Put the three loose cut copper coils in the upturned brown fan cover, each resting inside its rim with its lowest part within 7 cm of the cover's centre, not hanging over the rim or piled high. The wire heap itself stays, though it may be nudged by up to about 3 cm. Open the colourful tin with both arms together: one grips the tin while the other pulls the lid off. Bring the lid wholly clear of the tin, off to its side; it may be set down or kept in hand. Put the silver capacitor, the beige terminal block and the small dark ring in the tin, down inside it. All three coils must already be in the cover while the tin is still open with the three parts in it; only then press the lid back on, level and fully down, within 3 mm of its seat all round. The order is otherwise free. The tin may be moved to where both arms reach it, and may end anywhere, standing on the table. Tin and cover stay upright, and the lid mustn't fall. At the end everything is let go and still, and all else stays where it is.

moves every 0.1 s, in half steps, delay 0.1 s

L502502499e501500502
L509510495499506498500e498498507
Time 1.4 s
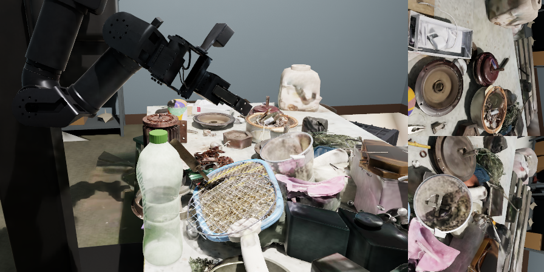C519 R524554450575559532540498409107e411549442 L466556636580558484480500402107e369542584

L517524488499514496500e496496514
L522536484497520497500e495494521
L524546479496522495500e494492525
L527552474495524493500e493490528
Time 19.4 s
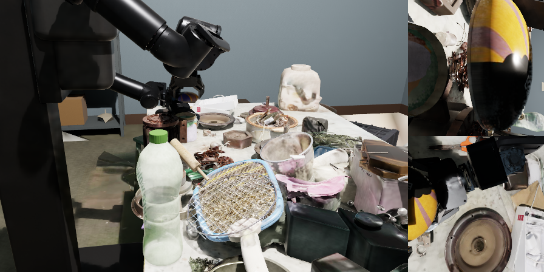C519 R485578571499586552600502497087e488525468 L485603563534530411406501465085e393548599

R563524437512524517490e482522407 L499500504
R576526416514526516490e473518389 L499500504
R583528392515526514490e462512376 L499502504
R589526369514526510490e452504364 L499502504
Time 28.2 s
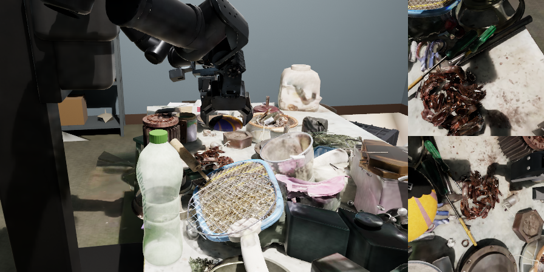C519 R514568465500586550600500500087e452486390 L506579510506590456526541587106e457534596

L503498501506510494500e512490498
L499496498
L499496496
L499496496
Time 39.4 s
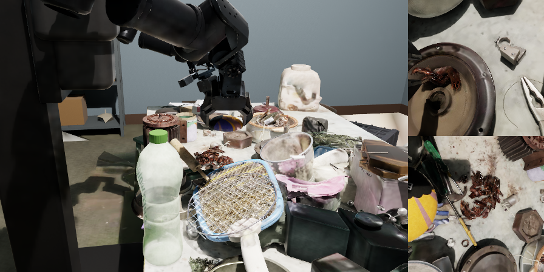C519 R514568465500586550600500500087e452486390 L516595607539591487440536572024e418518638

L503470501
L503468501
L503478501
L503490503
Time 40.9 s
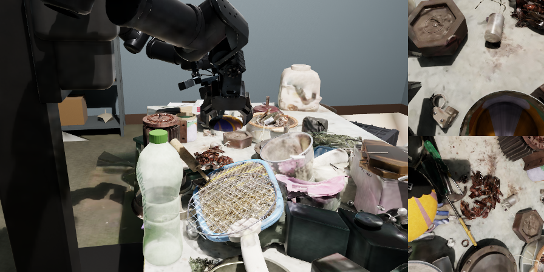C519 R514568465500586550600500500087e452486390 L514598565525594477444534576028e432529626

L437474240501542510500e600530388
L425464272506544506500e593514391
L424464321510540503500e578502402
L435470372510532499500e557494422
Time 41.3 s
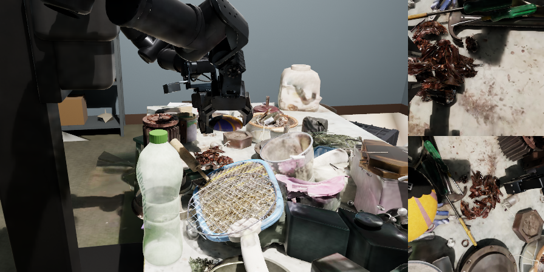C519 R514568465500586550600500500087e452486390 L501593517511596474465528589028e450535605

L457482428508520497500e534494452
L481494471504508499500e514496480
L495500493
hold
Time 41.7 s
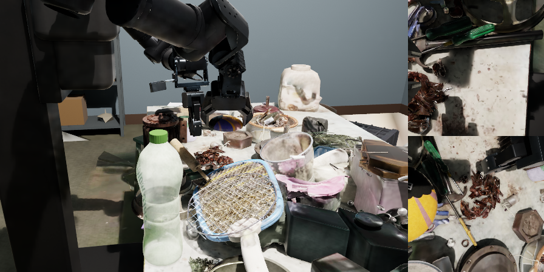C519 R514568465500586550600500500087e452486390 L494589504508597477475524594028e457534596

hold
hold
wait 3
L501512497
L502524495
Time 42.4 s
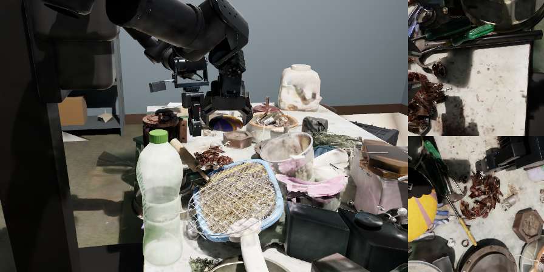C519 R514568465500586550600500500087e452486390 L494590504508597477475524594028e457534595

L502530493
L497530492
L497530492
L498518494
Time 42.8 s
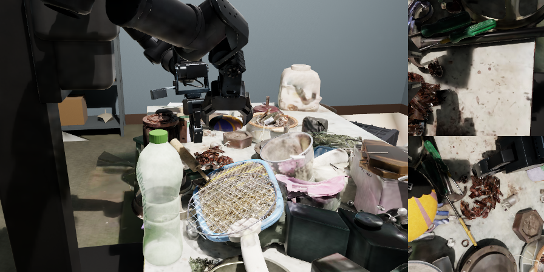C519 R514568465500586550600500500087e452486390 L495595502509597478475524594028e457535594

L498518494
L499524492
L497530492
L499530492
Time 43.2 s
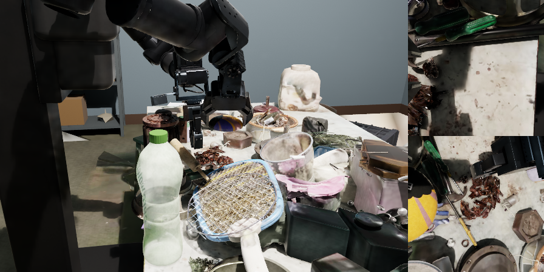C519 R514568465500586550600500500087e452486390 L495600501509597478475524594028e456536592

L499530492
L498520494
L498520494
L499524492
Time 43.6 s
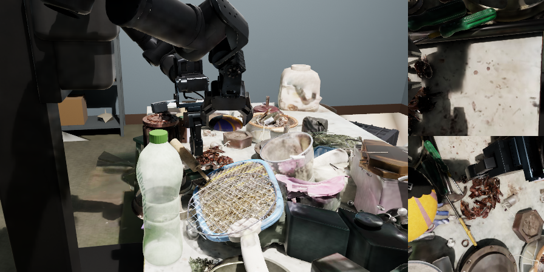C519 R514568465500586550600500500087e452486390 L495605500509597478475524594028e456537590

L497530492
L497530492e507498489
L498520494e506496494
L503516497
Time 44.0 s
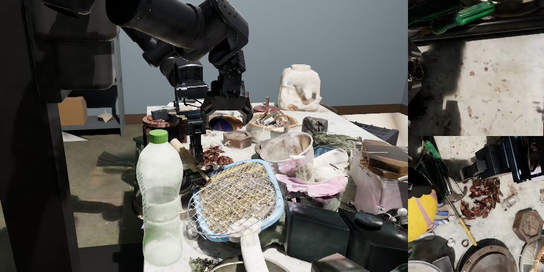C519 R514568465500586550600500500087e452486390 L495610499508597478475524594028e457537588

L502520495
L501518496
L499514496
L498510494
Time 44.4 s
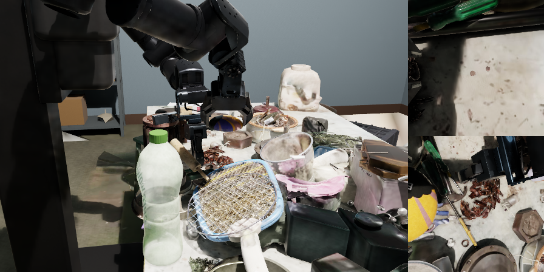C519 R514568465500586550600500500087e452486390 L496613498509597478475524594028e457537586

L498510494
L496506495498502501494
L497502499498502501494
L497502499500500500488
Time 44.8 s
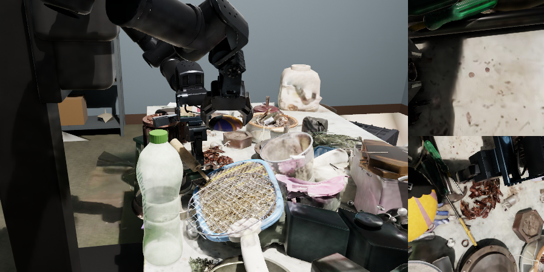C519 R514568465500586550600500500087e452486390 L496615498508597477476524594026e457537585

L498502501500500500488
L498502501500500500488
L498502501500500500494
L498502501500500500494
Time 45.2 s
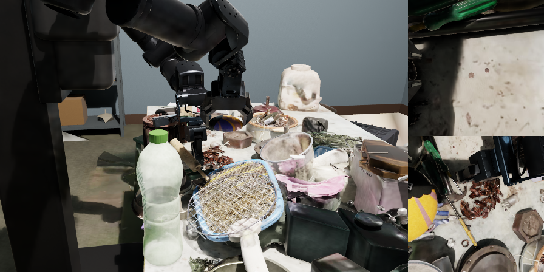C519 R514568465500586550600500500087e452486390 L496615497508597477475524594025e457537585

L496490501500500500494
L495478504500500500504
L498470505
L501468504
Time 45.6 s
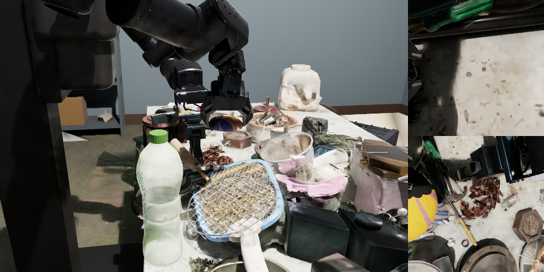C519 R514568465500586550600500500087e452486390 L495612498508597478476524594025e457537586

L503468503
L501468504
L504470505
L503470503
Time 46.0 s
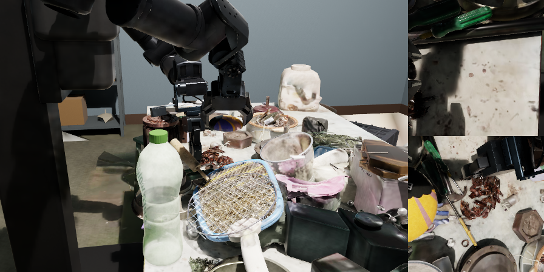C519 R514568465500586550600500500087e452486390 L494606499508597478476524594025e457536589

L502470506
L502468506
L502468506
L503466503
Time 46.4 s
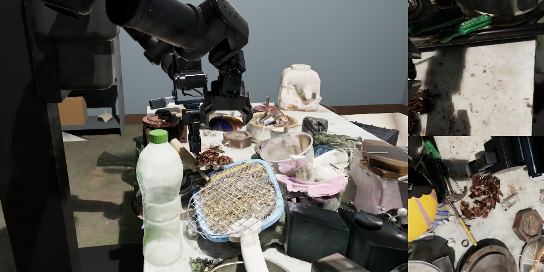C519 R514568465500586550600500500087e452486390 L494601500508597478476524594025e457535591

L501468504
L503470503
L503482503e509488507
L504492501e508490506
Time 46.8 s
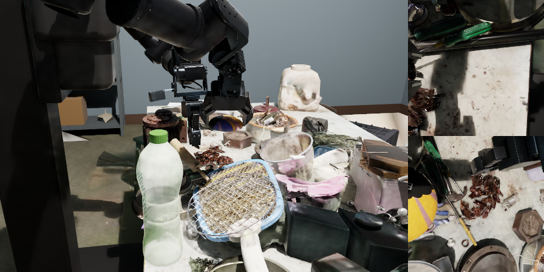C519 R514568465500586550600500500087e452486390 L494595500508597478476524594025e458534592

hold
hold
hold
L506496500498498501500e498500501
L524490502495488498500e492506501
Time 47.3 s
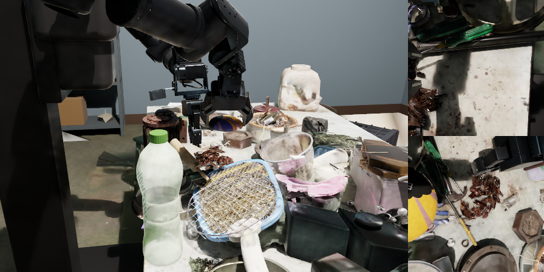C519 R514568465500586550600500500087e452486390 L494595500508597477475524594025e459534593

L549478506492474496500e482516498
L567470516490460495500e473524497
L584464532487448494500e466528495
L592464554486438496500e457534494
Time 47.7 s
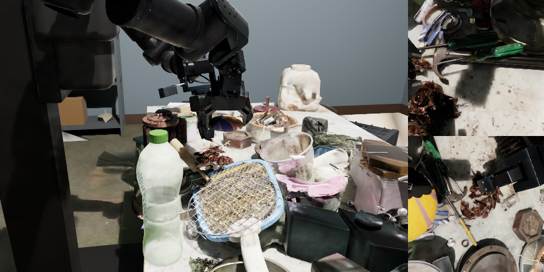C519 R514568465500586550600500500087e452486390 L506590503517595475457530585025e455537592

L595470587487428498500e449536495
L590482621486420503500e443536495
L572498655487414507500e437536495
L549514686490410508500e431536497
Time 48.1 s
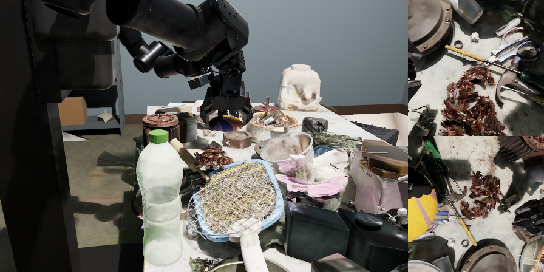C519 R514568465500586550600500500087e452486390 L525585524531593481421537549025e445543591

L519528708491408512500e427532498
L485540720494408513500e425528499
L453548720496410514500e426524501
L424552710499416515500e428518500
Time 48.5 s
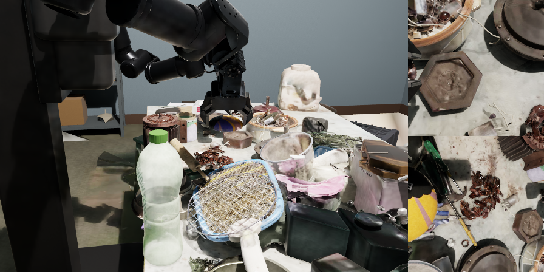C519 R514568465500586550600500500087e452486390 L528590567532595499406532488025e431549591

L409546692502424512500e432514501
L403540662502434512500e439510501
L406532631503446509500e451506500
L423520595503460508500e461504499
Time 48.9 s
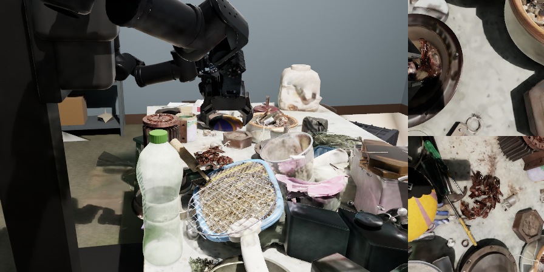C519 R514568465500586550600500500087e452486390 L511598604521597515422526443025e419552592

L451512553502476506500e478502499
L480506522501490502500e491500499
L493502505
hold
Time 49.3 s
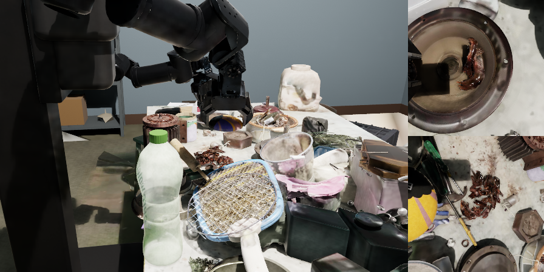C519 R514568465500586550600500500087e452486390 L503600613516597519431524432025e415552592

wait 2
L498512501
L500524500
L499532498
L497532499e501494521
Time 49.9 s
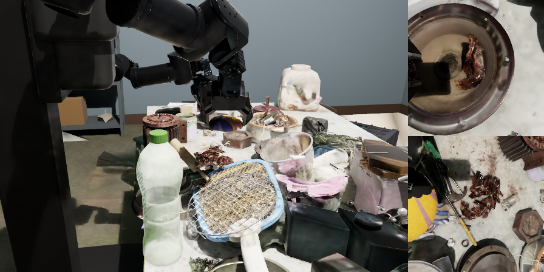C519 R514568465500586550600500500087e452486390 L503603614516597519431524432025e415552591

L497532499e501494525
L501526504
L502518499
L500514500
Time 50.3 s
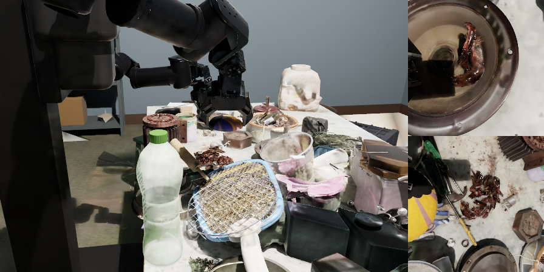C519 R514568465500586550600500500087e452486390 L502609614516597518431524432025e415552594

L501508497500500500514e502496512
L499504498500500500510e503496514
L503498503502502499506
hold
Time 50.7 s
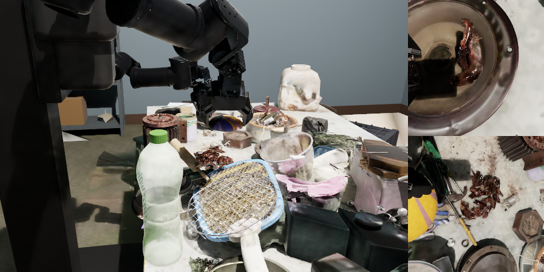C519 R514568465500586550600500500087e452486390 L502610613516597518431524432034e415551595

hold
hold
L500488500
L500476500
L501470502
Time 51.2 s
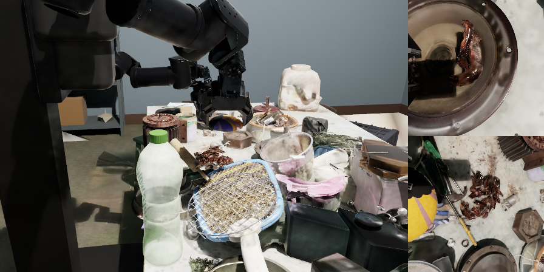C519 R514568465500586550600500500087e452486390 L502609613516597518431524432034e415551596

L501470502
L503470501e507492525
L502470499e508490527
L502468499
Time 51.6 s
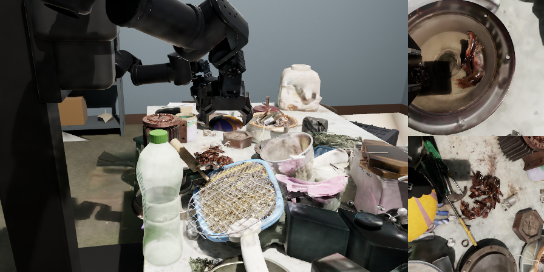C519 R514568465500586550600500500087e452486390 L502603613516597518431524432034e415550599

L502470499
L501470502
L501470502
L503470501
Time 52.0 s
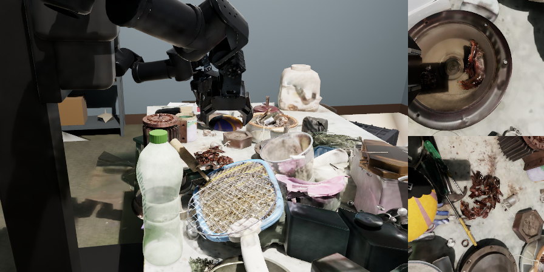C519 R514568465500586550600500500087e452486390 L502597613516597518431524432034e416549602

L502470499
L502480499
L500492500e505494513
L500500500e504494511
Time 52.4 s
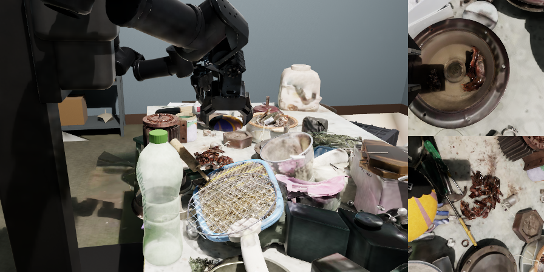C519 R514568465500586550600500500087e452486390 L502592613516597518431524432034e417548603

hold
hold
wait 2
L506500494500504500500e504500499
L522504471501514502500e515500495
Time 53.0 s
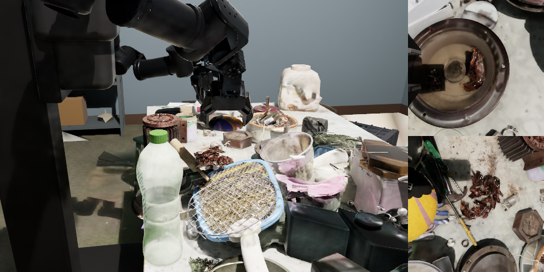C519 R514568465500586550600500500087e452486390 L503592613516597518430524432034e418548605

L544508438501530502500e530500489
L565508403499546503500e543500485
L578506373500560500500e557498480
L585500346501570497500e566494477
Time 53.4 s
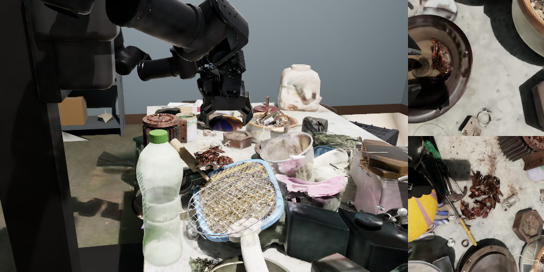C519 R514568465500586550600500500087e452486390 L512594599519597514415523452034e424547603

L582498320502580495500e573488474
L576492301504586492500e581482471
L557490291506590492500e583476470
L536490290505594490500e582470469
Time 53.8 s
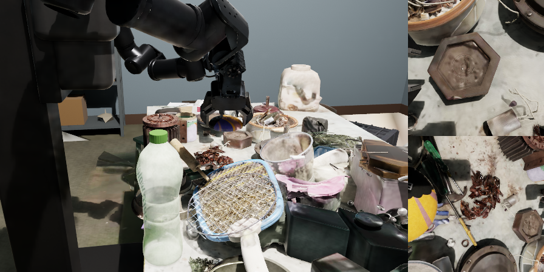C519 R514568465500586550600500500087e452486390 L528594561527596502404527507034e438545598

L510494301506594492500e579466472
L485500321508590493500e575460471
L468504346508584493500e571458473
L454512376508576497500e563456475
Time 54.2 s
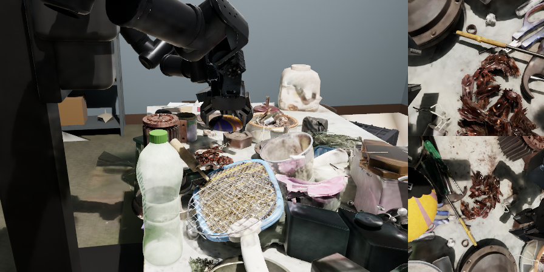C519 R514568465500586550600500500087e452486390 L527595521528595486431530565034e453538592

L450518407508568499500e554458479
L452518436510558499500e546460481
L456518460509546501500e537466485
L469514477507534502500e526474489
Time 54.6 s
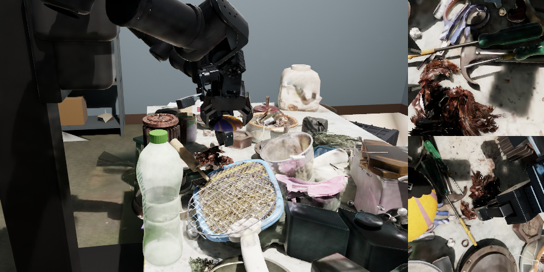C519 R514568465500586550600500500087e452486390 L517598503519596479467526591034e463530588

L483508489504518501500e516484492
L494502496502506499500e507494495
hold
hold
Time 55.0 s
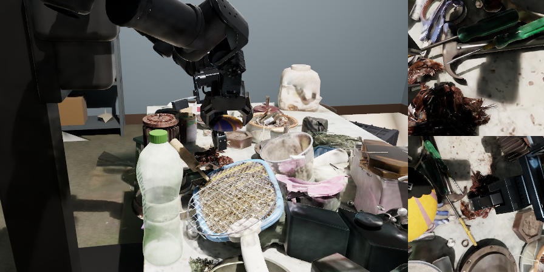C519 R514568465500586550600500500087e452486390 L514600502516597480478524595034e467527587

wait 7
L501512496
L502522493
L502530493
L502532495
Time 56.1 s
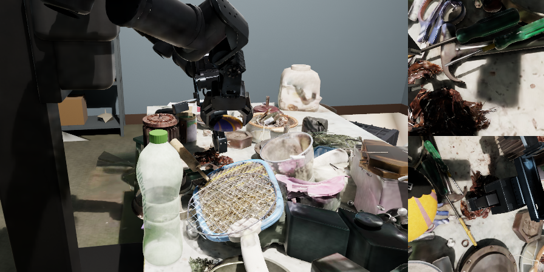C519 R514568465500586550600500500087e452486390 L514602500517596479478524595034e467528585

L501526496
L501526497
L502528495
L503528497
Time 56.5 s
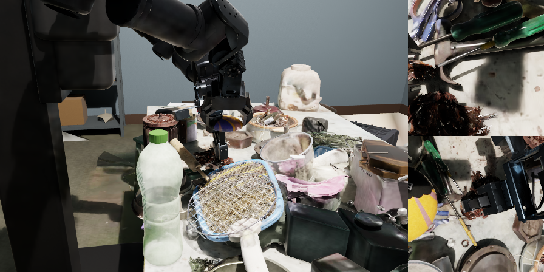C519 R514568465500586550600500500087e452486390 L515607499517596479478524595034e466529582

L503526497
L503524497
L501518497
L499518503
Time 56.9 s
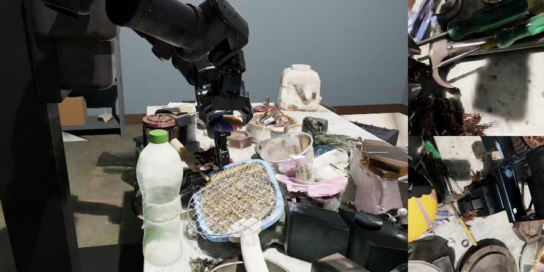C519 R514568465500586550600500500087e452486390 L516611497517596479478524595034e466529579

L499516504
L499514503
L498512505501500502494
L496512508503500501494
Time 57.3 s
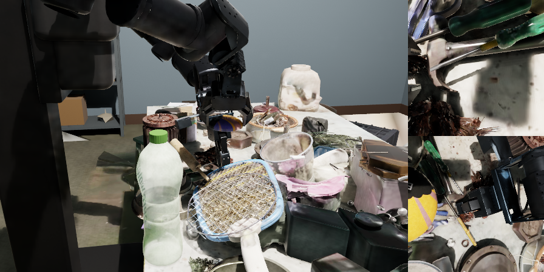C519 R514568465500586550600500500087e452486390 L516613497517596478478525594034e466529577

L494512508503500503494
L494512508503500503488
L495512510503500501488
L494512513503500501488
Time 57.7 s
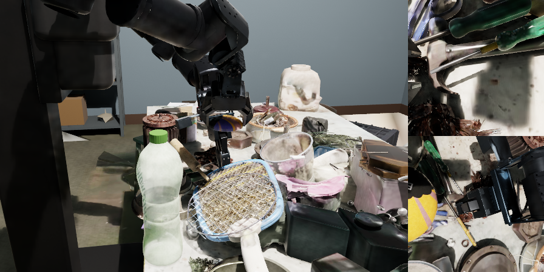C519 R514568465500586550600500500087e452486390 L516612496517596478479525595027e467529577

L494514513503498501488
L494514513503498501488
L494512508503500501490
L494512508501500502492
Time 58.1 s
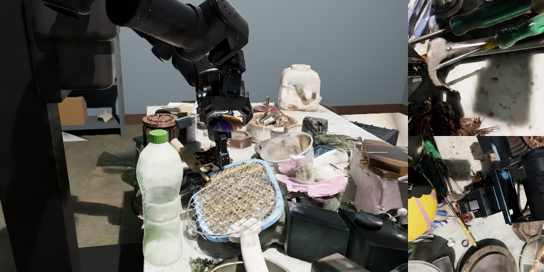C519 R514568465500586550600500500087e452486390 L516613497517596479479525595015e467529577

L494512508501500502492
L495512510503500501493
L495514510503498503494
L493514511503498503495
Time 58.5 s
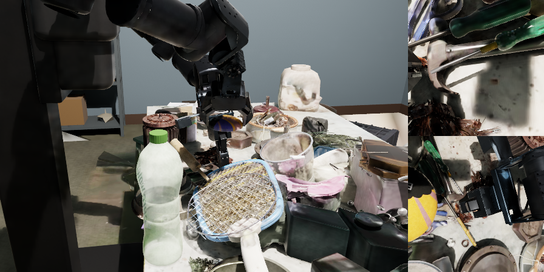C519 R514568465500586550600500500087e452486390 L516612496517596478479525594004e467529577

L494512513
L491510512
L493510511
L495510510
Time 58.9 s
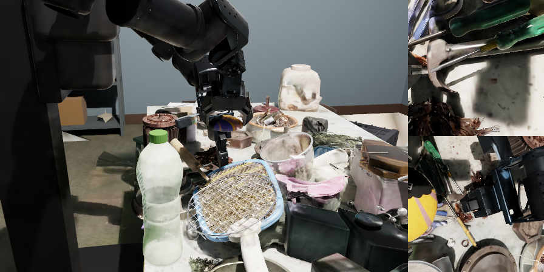C519 R514568465500586550600500500087e452486390 L516612496516596478479525595000e467529577

L495498510503500501504
L494486513
L497476510
L504470505
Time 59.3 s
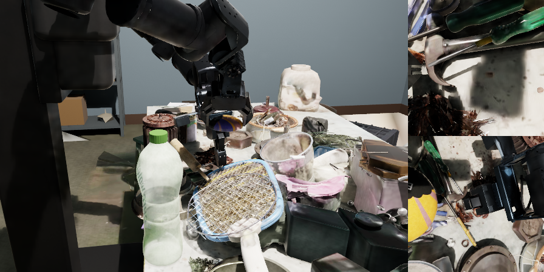C519 R514568465500586550600500500087e452486390 L514611498515597480479523595000e466529579

L506468504
L504468505
L504468505
L504470505
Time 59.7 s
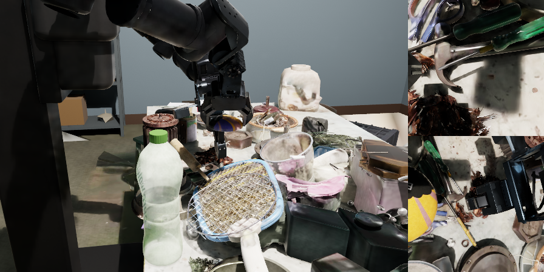C519 R514568465500586550600500500087e452486390 L514605498515597480479523595000e467528582

L504470505
L503470508
L502468506
L504470505
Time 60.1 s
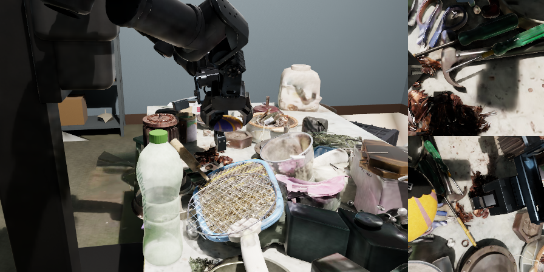C519 R514568465500586550600500500087e452486390 L514599499515597480479523595000e468527584

L504470505
L505470507
L504468505
L504468505
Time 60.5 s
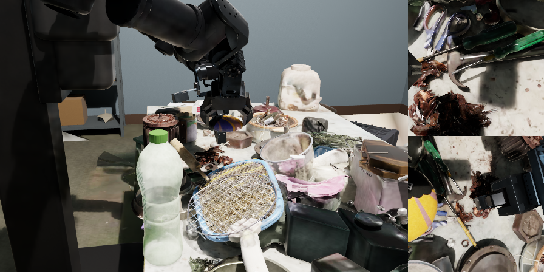C519 R514568465500586550600500500087e452486390 L514593499515597480479523595000e468526586

L504480505
L506494504
L504500505
L503500503
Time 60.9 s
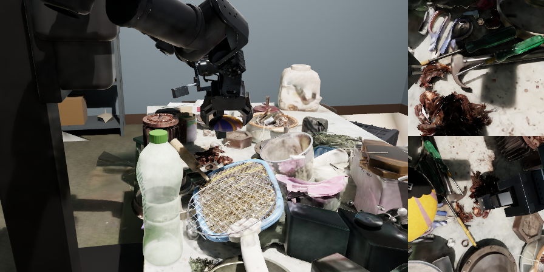C519 R514568465500586550600500500087e452486390 L514590499516597480479523595000e469525587

L503500503
L503500503
L503500503
L503500503
L503500503
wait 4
L499510498499494503514
L500522494497488503511
L496530489496486506508
L493530487496486506500
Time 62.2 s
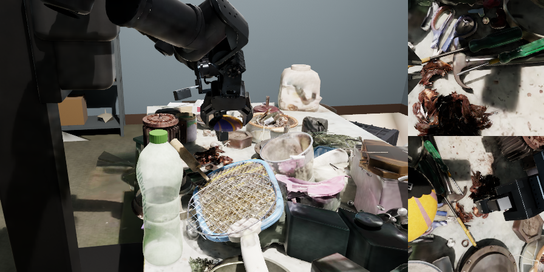C519 R514568465500586550600500500087e452486390 L515593500516597480473524593010e468526586

L495520491497490503500
L494518489497492503512
L496520489495492504512
L496522489495490504508
